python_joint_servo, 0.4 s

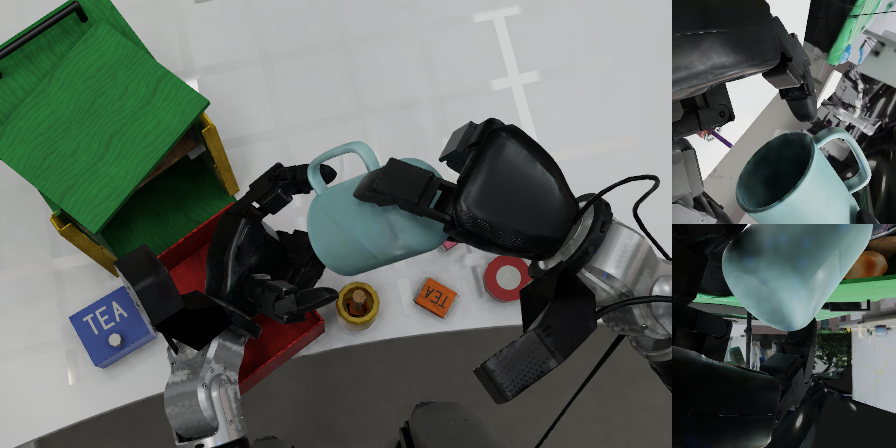R joints -22 -45 12 -29 -25 -6 12, 281 -43 278, 30 55 -78, 36 69 63, 75, tips -13 43 131, -12 129 129, -47 46 60. L joints -10 -3 7 0 -26 30 -30, 294 22 224, -11 -82 56, -98 18 8, 88, tips -6 -31 128, -7 -136 135, -43 -44 60. Camera 124 45 951, 23 -5 -97, -20 -98 0
right.servo_j([-0.392, -0.783, 0.204, -0.509, -0.428, -0.098, 0.205])
right.gripper.move(0.075)
right.move_thumb(-0.013, 0.043, 0.131)
right.move_index(-0.012, 0.129, 0.129)
right.move_middle(-0.047, 0.046, 0.060)
left.servo_j([-0.173, -0.060, 0.130, -0.004, -0.447, 0.521, -0.516])
left.gripper.move(0.088)
left.move_thumb(-0.006, -0.031, 0.128)
left.move_index(-0.007, -0.136, 0.135)
left.move_middle(-0.043, -0.044, 0.060)

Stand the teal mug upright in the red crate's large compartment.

right.gripper.move(0.031)
right.move_index(-0.012, 0.130, 0.129)
left.servo_j([-0.150, -0.045, 0.050, -0.056, -0.507, 0.499, -0.415])
left.gripper.move(0.094)
left.move_thumb(-0.006, -0.032, 0.128)
left.move_index(-0.007, -0.135, 0.135)
